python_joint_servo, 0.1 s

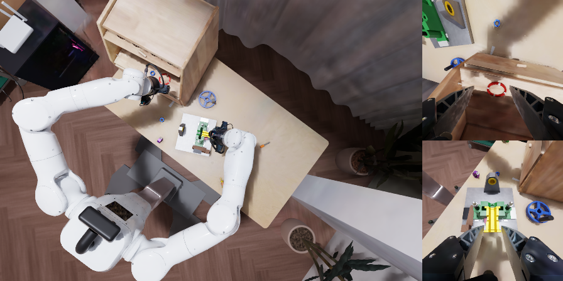R joints 4 -61 -29 -56 48 -9 72, 500 -106 138, -19 46 -87, 92 38 0, 35. L joints -26 -47 38 -87 10 -27 -53, 543 228 222, 32 0 -95, -30 95 -10, 70. Camera 429 -148 1280, 4 3 -100, 58 -81 0
right.servo_j([0.075, -1.073, -0.510, -0.977, 0.831, -0.164, 1.250])
right.gripper.move(0.035)
left.servo_j([-0.455, -0.821, 0.655, -1.510, 0.173, -0.480, -0.933])
left.gripper.move(0.070)

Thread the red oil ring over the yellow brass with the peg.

right.servo_j([0.077, -1.073, -0.509, -0.975, 0.832, -0.165, 1.252])
right.gripper.move(0.000)
left.servo_j([-0.453, -0.852, 0.660, -1.473, 0.204, -0.511, -0.937])
left.gripper.move(0.071)
